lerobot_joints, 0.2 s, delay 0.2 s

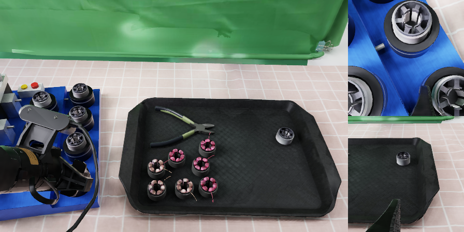R joints 0 -3 2 4 22 -3, 174 -293 138, 95 2 -31, 3 -100 0, 100. L joints -18 80 -33 -4 14 4, 294 201 76, 51 -17 -84, -32 -95 0, 49. Camera 17 28 521, 68 -2 -73, 0 -100 2
{"right_j1.pos": -0.4, "right_j2.pos": -2.6, "right_j3.pos": 2.5, "right_j4.pos": 3.7, "right_j5.pos": 22.2, "right_j6.pos": -2.9, "right_grip.pos": 100, "left_j1.pos": -18.2, "left_j2.pos": 79.5, "left_j3.pos": -32.6, "left_j4.pos": -4.0, "left_j5.pos": 14.2, "left_j6.pos": 4.1, "left_grip.pos": 49}

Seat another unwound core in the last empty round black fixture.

{"right_j1.pos": -0.4, "right_j2.pos": -2.6, "right_j3.pos": 2.5, "right_j4.pos": 3.7, "right_j5.pos": 22.2, "right_j6.pos": -2.9, "right_grip.pos": 100, "left_j1.pos": -14.1, "left_j2.pos": 54.2, "left_j3.pos": -28.2, "left_j4.pos": -1.2, "left_j5.pos": 21.4, "left_j6.pos": 1.0, "left_grip.pos": 50}
